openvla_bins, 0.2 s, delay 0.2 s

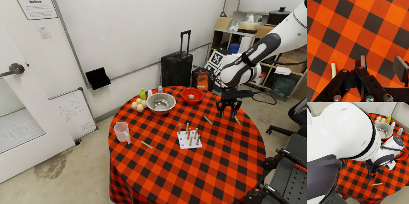R 425 79 854, 9 93 35, -99 4 15, 50. Camera 709, -4 -78 -62

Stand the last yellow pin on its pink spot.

147 125 140 108 120 128 142
